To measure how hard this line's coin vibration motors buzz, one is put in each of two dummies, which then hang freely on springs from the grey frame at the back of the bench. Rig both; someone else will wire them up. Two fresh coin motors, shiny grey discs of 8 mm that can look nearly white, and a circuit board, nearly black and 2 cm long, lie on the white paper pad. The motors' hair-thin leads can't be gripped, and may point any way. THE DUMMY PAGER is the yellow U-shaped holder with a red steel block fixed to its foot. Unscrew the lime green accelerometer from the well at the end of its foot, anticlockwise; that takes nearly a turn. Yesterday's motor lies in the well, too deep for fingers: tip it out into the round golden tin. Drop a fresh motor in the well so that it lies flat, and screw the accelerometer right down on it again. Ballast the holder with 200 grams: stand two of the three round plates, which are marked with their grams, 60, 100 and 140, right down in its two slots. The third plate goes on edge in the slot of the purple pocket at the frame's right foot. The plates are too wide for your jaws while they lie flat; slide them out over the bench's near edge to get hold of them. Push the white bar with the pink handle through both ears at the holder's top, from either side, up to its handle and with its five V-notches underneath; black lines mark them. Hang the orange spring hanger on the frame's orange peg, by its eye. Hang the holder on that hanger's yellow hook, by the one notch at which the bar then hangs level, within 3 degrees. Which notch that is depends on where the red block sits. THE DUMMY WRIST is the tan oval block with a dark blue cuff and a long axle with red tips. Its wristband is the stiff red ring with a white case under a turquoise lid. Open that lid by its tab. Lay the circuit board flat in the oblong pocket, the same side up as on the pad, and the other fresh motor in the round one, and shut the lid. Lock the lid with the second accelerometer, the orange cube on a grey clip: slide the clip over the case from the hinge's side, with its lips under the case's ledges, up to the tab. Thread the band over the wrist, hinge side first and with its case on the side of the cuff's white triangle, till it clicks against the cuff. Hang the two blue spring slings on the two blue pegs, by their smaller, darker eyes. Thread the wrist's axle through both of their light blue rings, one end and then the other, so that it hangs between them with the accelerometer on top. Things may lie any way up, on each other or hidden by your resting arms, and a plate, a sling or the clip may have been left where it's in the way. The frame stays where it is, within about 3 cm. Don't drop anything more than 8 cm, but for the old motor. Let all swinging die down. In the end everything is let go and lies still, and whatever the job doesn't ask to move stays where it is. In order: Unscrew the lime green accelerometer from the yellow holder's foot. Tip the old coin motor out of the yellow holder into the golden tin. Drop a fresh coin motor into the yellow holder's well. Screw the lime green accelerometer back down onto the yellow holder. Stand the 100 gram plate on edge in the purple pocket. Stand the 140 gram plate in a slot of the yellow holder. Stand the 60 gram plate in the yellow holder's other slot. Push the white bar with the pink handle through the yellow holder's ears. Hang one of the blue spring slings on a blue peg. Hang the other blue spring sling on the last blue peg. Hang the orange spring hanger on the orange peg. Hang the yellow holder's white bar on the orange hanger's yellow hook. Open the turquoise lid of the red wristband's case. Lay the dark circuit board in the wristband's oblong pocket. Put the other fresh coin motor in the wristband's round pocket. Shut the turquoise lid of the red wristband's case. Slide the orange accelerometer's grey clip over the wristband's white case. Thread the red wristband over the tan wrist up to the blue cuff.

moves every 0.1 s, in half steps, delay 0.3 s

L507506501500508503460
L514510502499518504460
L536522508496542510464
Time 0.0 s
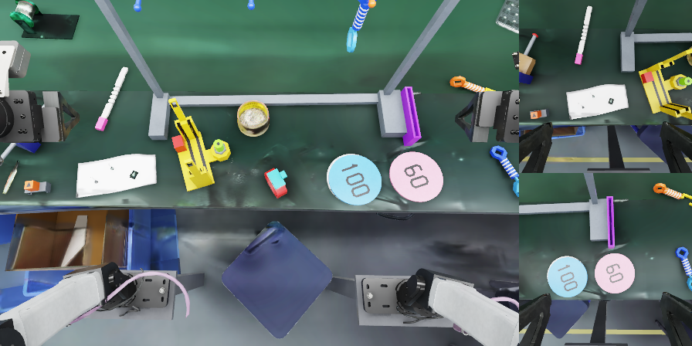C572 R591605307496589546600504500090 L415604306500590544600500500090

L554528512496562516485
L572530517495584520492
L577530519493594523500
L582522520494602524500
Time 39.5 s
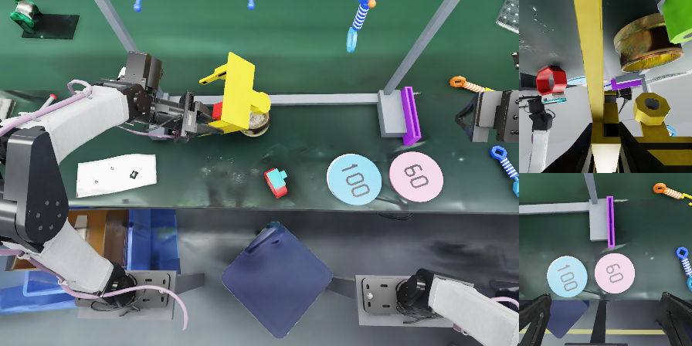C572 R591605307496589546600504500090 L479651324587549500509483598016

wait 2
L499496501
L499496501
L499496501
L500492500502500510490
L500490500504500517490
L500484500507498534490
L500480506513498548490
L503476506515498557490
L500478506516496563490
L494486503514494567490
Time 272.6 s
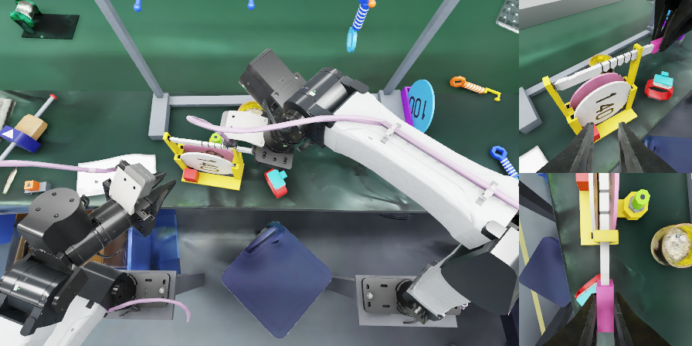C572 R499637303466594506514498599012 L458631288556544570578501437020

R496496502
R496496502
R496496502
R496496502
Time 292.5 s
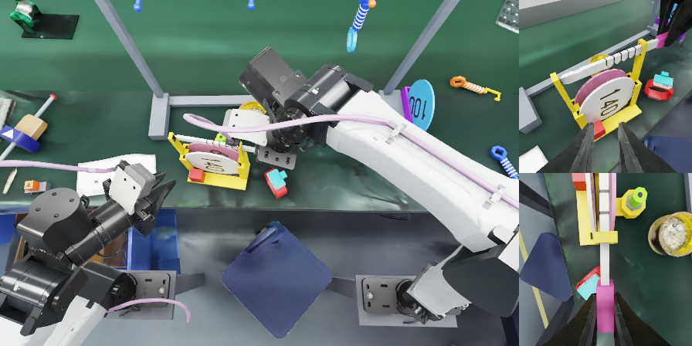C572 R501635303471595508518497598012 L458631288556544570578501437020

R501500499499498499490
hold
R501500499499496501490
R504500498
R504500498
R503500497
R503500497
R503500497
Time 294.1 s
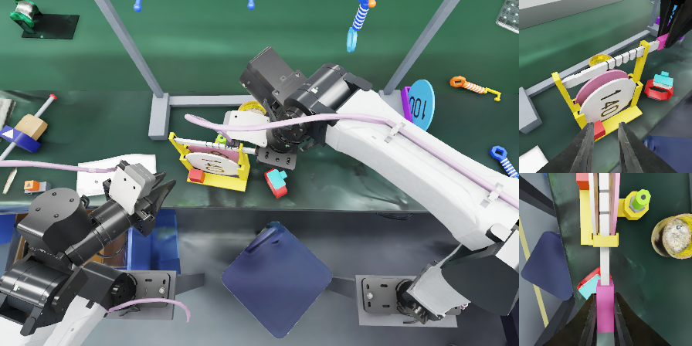C572 R501635303470595506515499599012 L458631288556544570578501437020

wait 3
R504498501
R506498500
R506498500
R507496498
R506496500
R504496501
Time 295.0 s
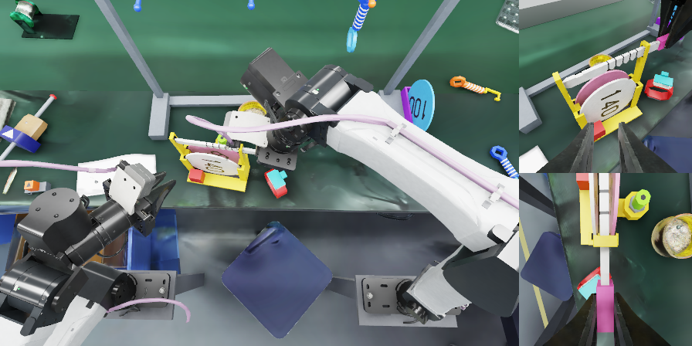C572 R502636303470595506515498599012 L458631288556544570578501437020

R504496501
R504496501
R504496501
R503494503
R503494503
R503494503
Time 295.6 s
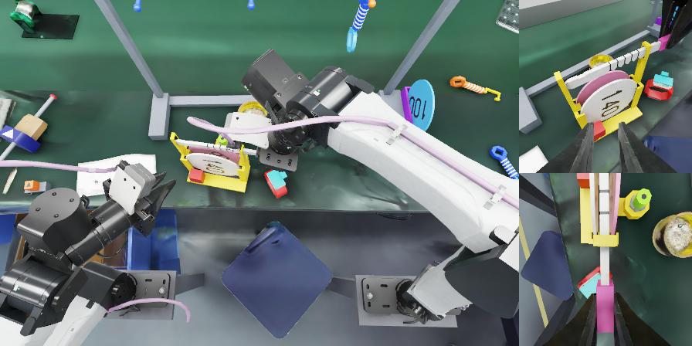C572 R502636302470595506515499599012 L458631288556544570578501437020

R501496501
R501496501
hold
hold
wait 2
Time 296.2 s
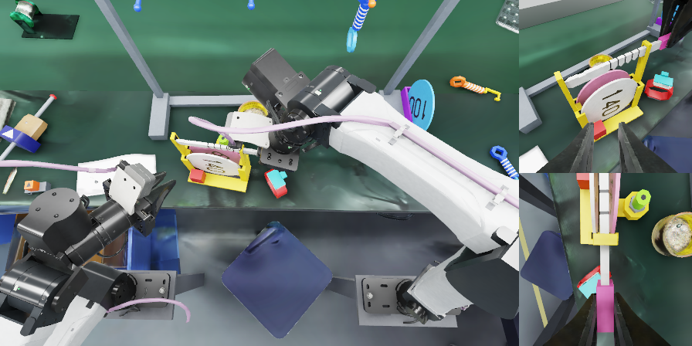C572 R502635302470595506515498599012 L458631288556544570578501437020

R497498503
R496498502501502501490
R493498502
R492498503
R489498503
R489498503
R486498503503504503490
R485498505
R485498505
R486498506
R486498506
R486498506
R486498506
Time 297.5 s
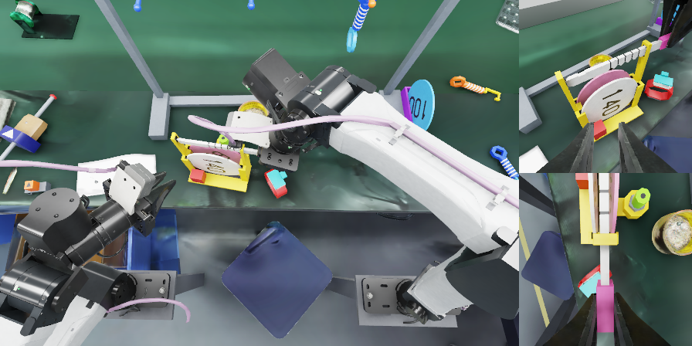C572 R502635302470595506516499599012 L458631288556544570578501437020

R487498505
R487498505
R492502503
R496502502
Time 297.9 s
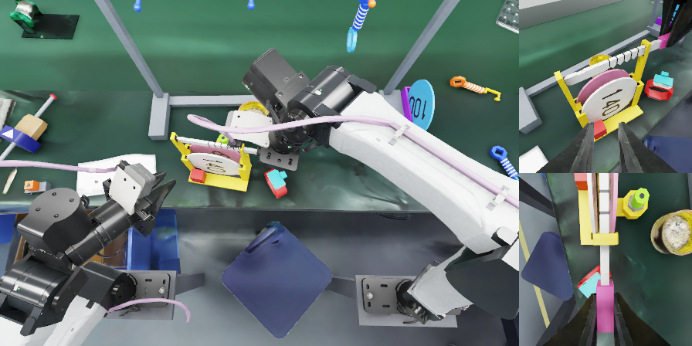C572 R502635303470595507517498598012 L458631288556544570578501437020

R499504501
R499506501
R499506501
R499506501
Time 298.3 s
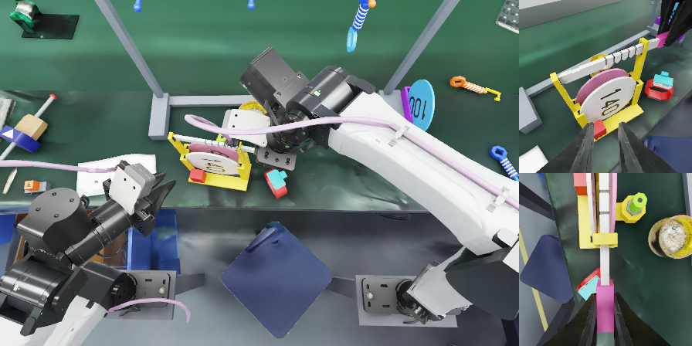C572 R501634303469595508517497598012 L458631288556544570578501437020

R500506500
R500506500
R500506500
R500506500
R500506500
R503506500
R506506500
R508504497
R511504497
R513506495
R515506495
R514506494
R514504494
R514504494
R514504494
R514504494
R514504494
R512504492
R507498495
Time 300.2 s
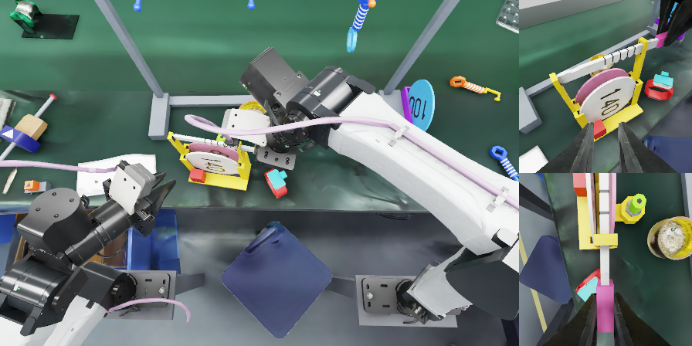C572 R501635303468594509517497598012 L458631288556544570578501437020

R507496495
R506494497
R506494497
R506494497
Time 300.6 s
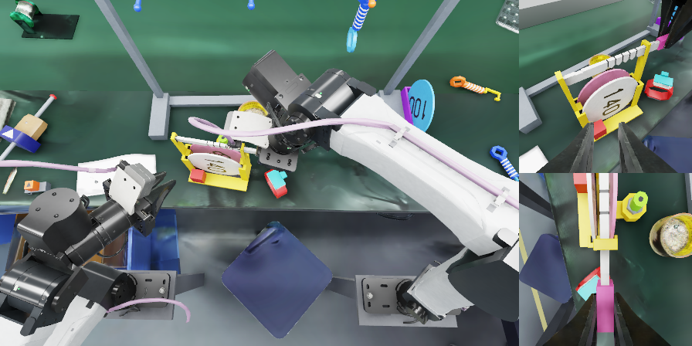C572 R502636303469595508517497599012 L458631288556544570578501437020

R504494496
R504494496
R504496496
R503496497
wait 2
R497498503
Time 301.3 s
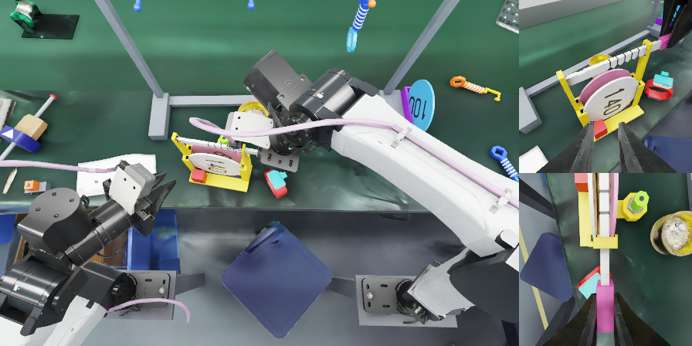C572 R502635302469595508517498599012 L458631288556544570578501437020

R497498503
R497498503
R497498503
R497498503
R497498503
R497498503
R499498501
R501498501
R504500501500502503490
R506500500
R504502498
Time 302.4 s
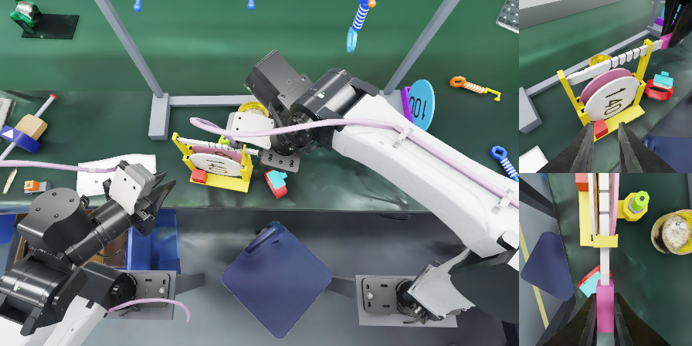C572 R503635302469595508517498599012 L458631288556544570578501437020

hold
R497502497
R497502497
R496502499
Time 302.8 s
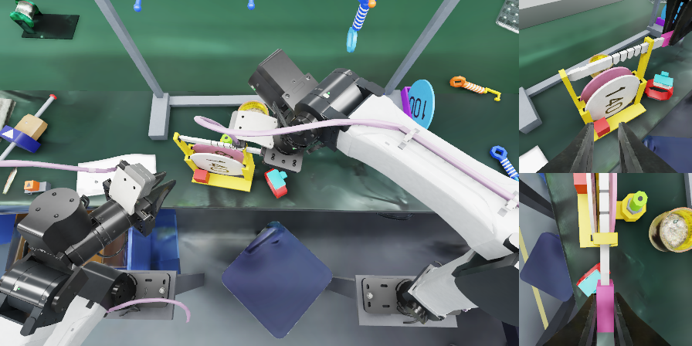C572 R504635302469595508518497598012 L458631288556544570578501437020

R497502497
R497502497
R497502497
R497502497
R497502497
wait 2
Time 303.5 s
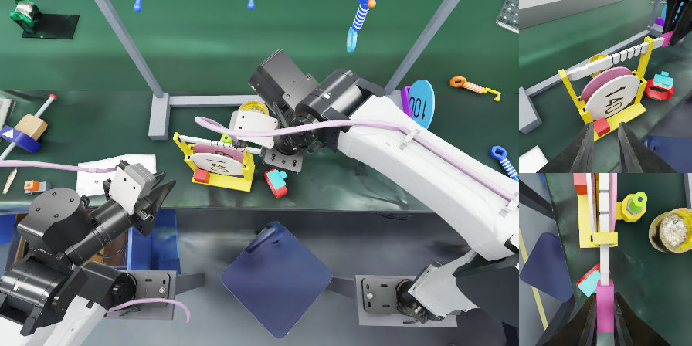C572 R504635302468595508518497598012 L458631288556544570578501437020

R499504499
hold
hold
R501502499
R504502498
R504502498498498496490
R507502498
R507502498
R506502500
R506502500
R506502500
R506502500
R503502500
R501500501
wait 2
R499498504
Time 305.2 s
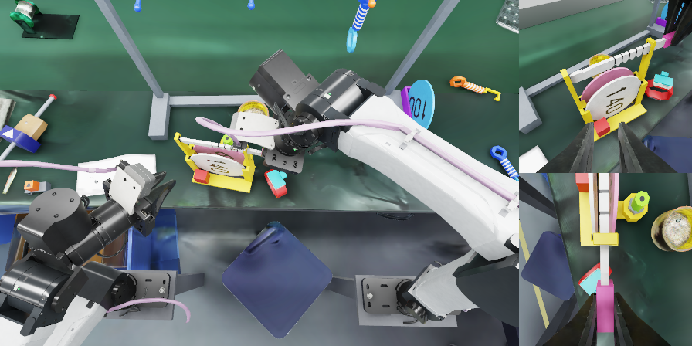C572 R504635302469595507517498598012 L458631288556544570578501437020

R499500504
R499502504
R500502503
R500502503
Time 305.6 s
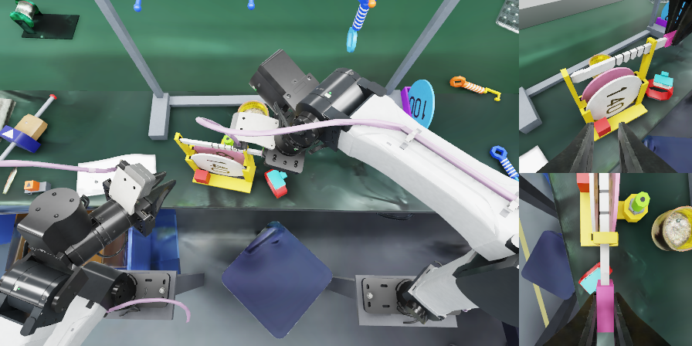C572 R504635301469595507517498599012 L458631288556544570578501437020

R500504503
R500504503
R503504503500502497490
R503502503
R503502500500504497490
R503504500
R503504500
hold
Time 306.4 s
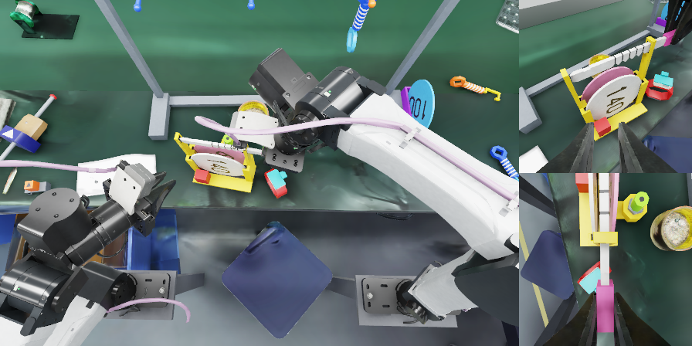C572 R504634302470595507517498599012 L458631288556544570578501437020

R501504499
R501504499
R500502497
R500502497
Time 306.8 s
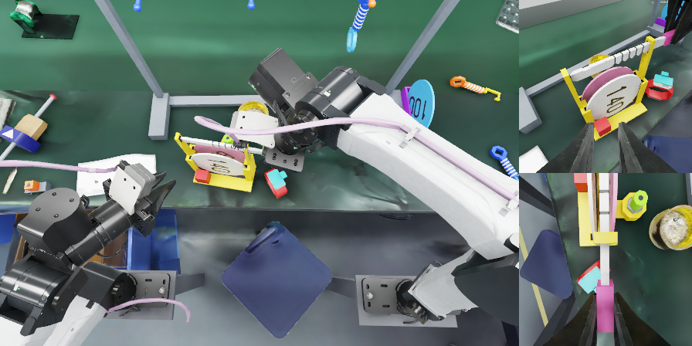C572 R505634302470595508517497598012 L458631288556544570578501437020

hold
hold
hold
hold
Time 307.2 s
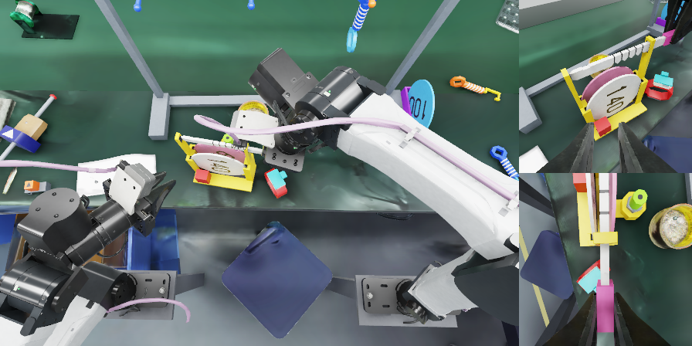C572 R505634302471595508518497598012 L458631288556544570578501437020

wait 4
R504502498
R506502500500498500490
R504502498
R503502497
R503502497
R503502497
R504502498
R503502497
hold
hold
R499496499
R499496499
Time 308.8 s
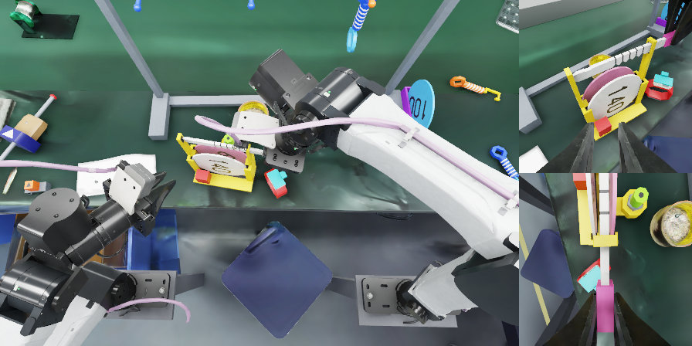C572 R505635302471595507519498598012 L458631288556544570578501437020

R499496499
R499496499
R499496499
R499496499
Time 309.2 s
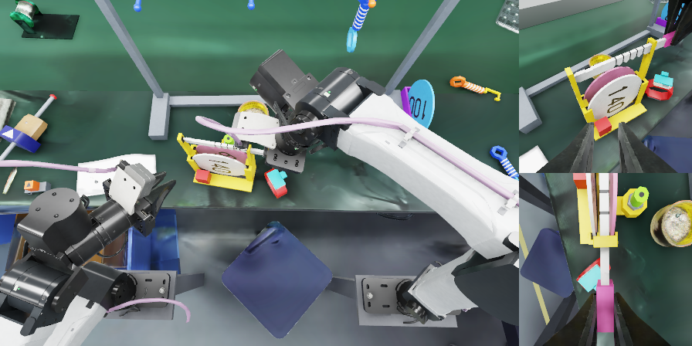C572 R505635302471596507518498598012 L458631288556544570578501437020

R499494499
R500494500
R503496500500498503490
R504496498
R504496498500498506490
R503494500
R500492500
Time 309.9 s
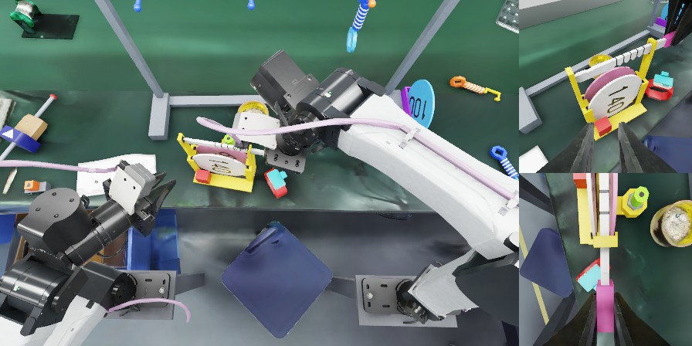C572 R506636302471595507517498598012 L458631288556544570578501437020

R501492501
R501492501
R501492501
R501492501
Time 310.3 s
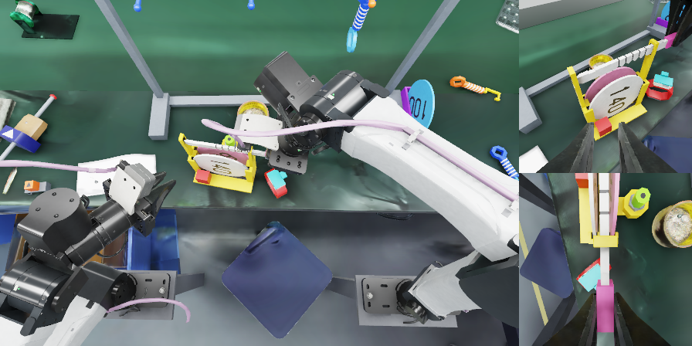C572 R506636302470595507516498599012 L458631288556544570578501437020

R501492501
R503492503
R503494503
R500496503
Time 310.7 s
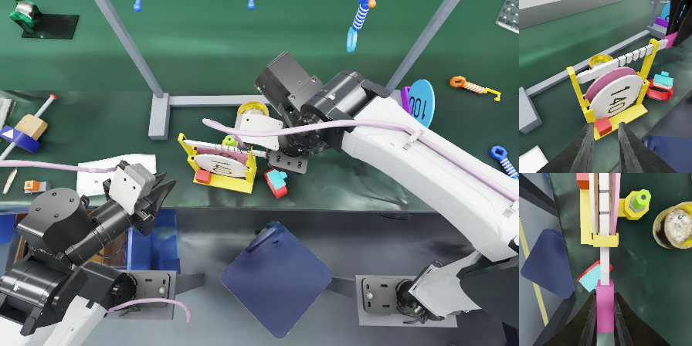C572 R506636301469595507516498599012 L458631288556544570578501437020

R500498503
R500500500
hold
hold
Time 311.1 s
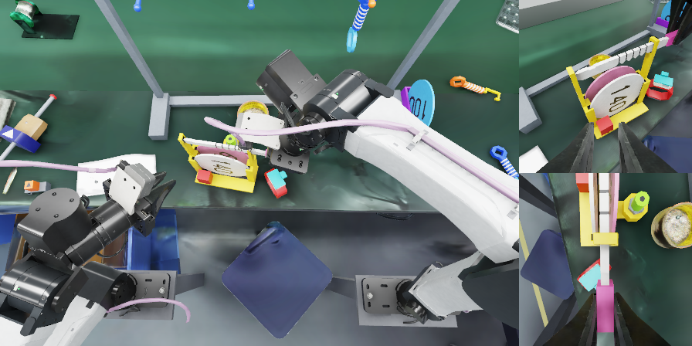C572 R506635302469595507517498599012 L458631288556544570578501437020

hold
R499500501
R496500502
R493500502
R492498503
R490498502
R489500503
R489502503
R489504503
R489504503
R489506503
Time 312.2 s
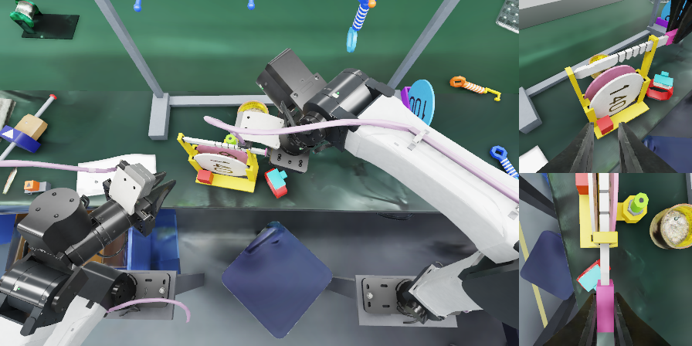C572 R506635302468595507517498599012 L458631288556544570578501437020

R492506503
R492508503
R492508503
R492510503
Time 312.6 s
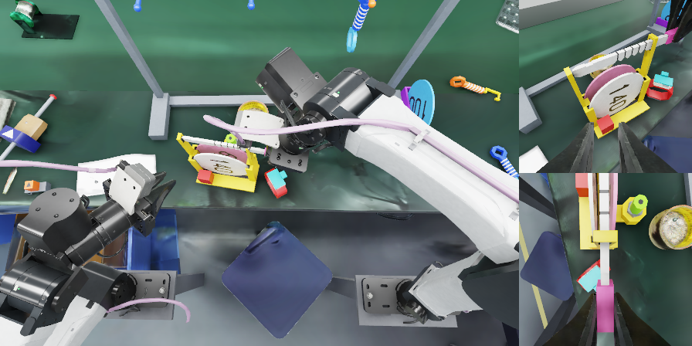C572 R506634302468594508517498599012 L458631288556544570578501437020

R494510503
R499512501
R500514500
R500512500
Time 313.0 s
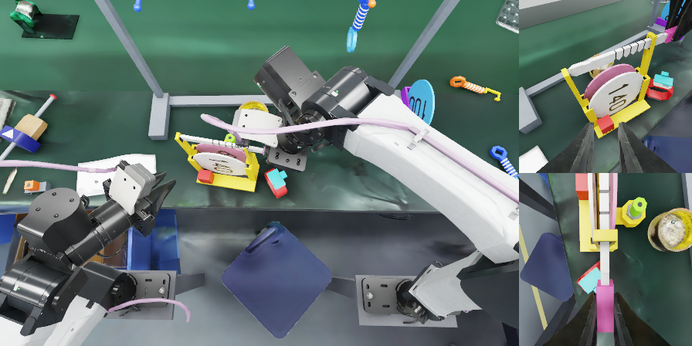C572 R505633302468594508517497598012 L458631288556544570578501437020

R500512500
R500510500
R500510500
R499510499
R500510500
R501508499
R501508499
R503506497
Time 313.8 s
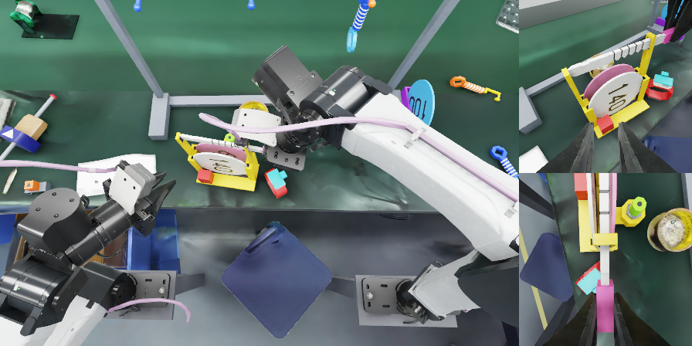C572 R505634303468594508517497598012 L458631288556544570578501437020

R501504496
R503504497
R503504497
R503504497
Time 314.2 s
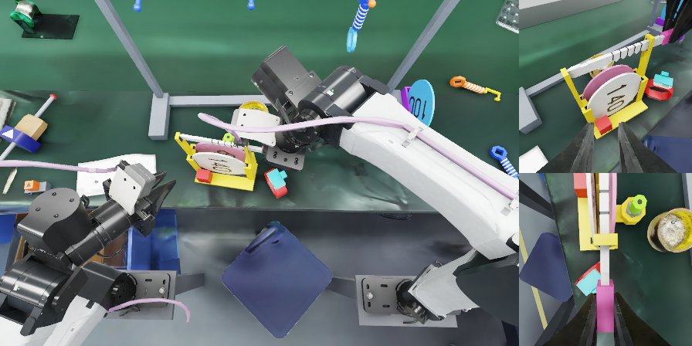C572 R504634303468594508517497598012 L458631288556544570578501437020

R503504497
R503504497
R503504497
R503504497
hold
R500494500
R500494500
R501494499
R496494502
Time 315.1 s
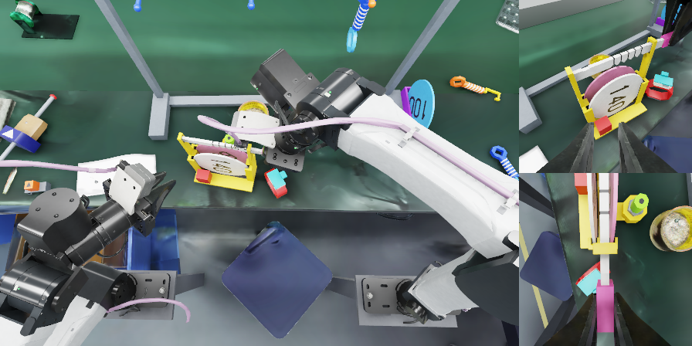C572 R504636303469595507517498599012 L458631288556544570578501437020

R490494502
R483494504
R478494504
R483494504
R486494503
R486492503
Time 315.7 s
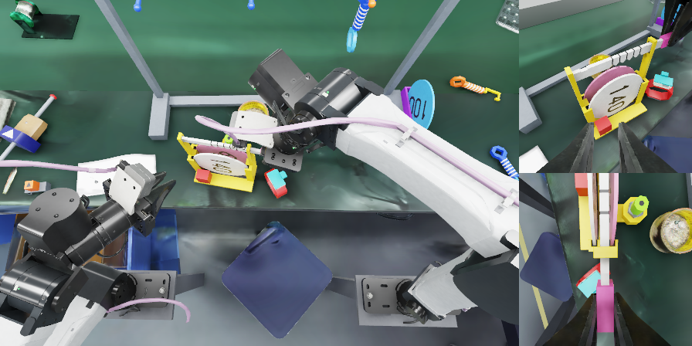C572 R503636303469595507517498599012 L458631288556544570578501437020

R489492503
R489492503
R490492502
R493492502
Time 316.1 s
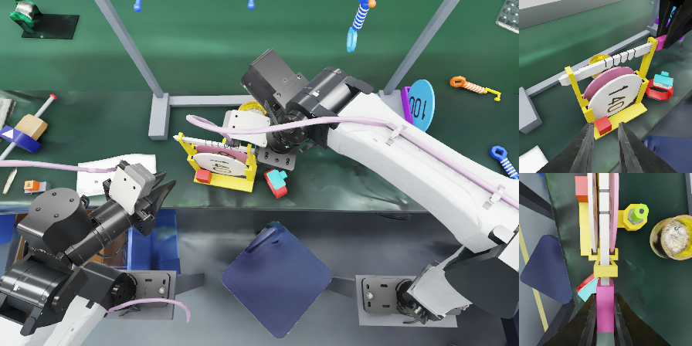C572 R501636303468595507517498599012 L458631288556544570578501437020

R496492502
R499492501
R499492501
R499492501
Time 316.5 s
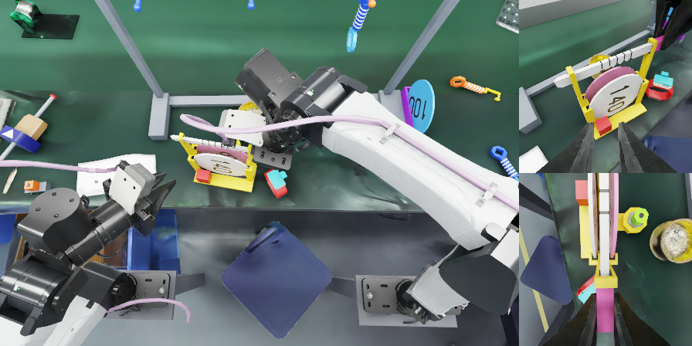C572 R499636303469595507517498599012 L458631288556544570578501437020

R499492501
R499492501
R499494501
R499494501
R499494501
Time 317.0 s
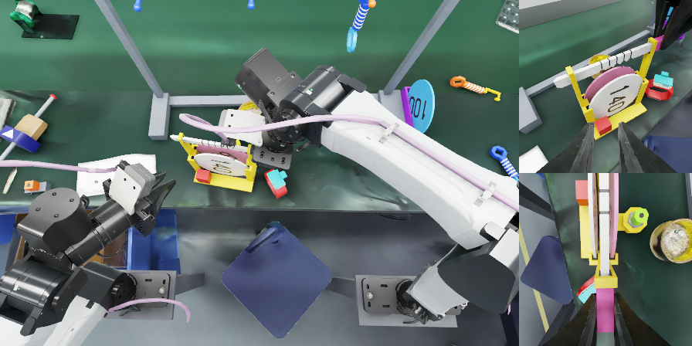C572 R499636303469595507517498599012 L458631288556544570578501437020

R499494501
R499496501
R501496501
R500496503
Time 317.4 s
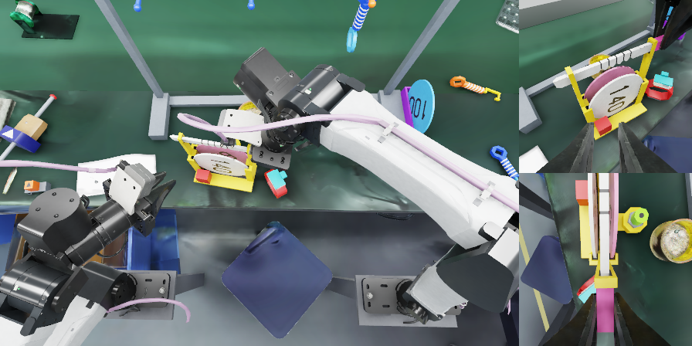C572 R499635303469595507517498599012 L458631288556544570578501437020

R500496503
R500496503
R500496500
R499496501
R499496501500500500514
R500496500500500500514
R500496500500500500512
R506508497
R507510495
R507510495
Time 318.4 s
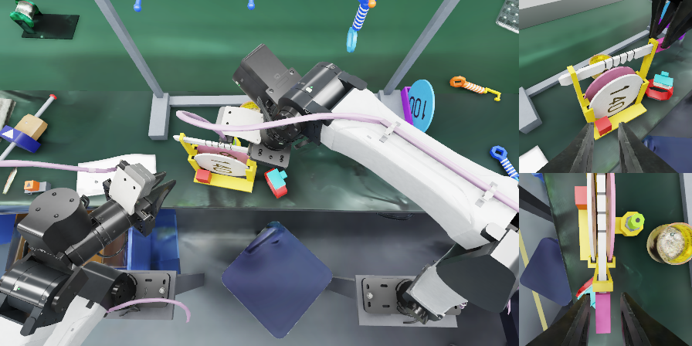C572 R498634304468594508517497598024 L458631288556544570578501437020

R507510495
R507510495
R505510494
R504510496
R503508497
R501504499
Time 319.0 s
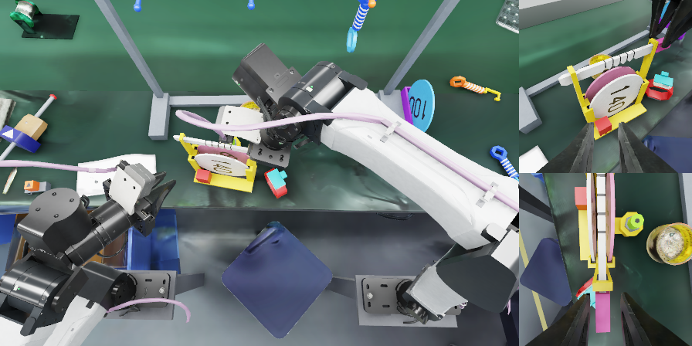C572 R498634304468594508517497598024 L458631288556544570578501437020

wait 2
R500502500500500500495
R500502500500500500495
R500502500500500500492
R499500501501500501492
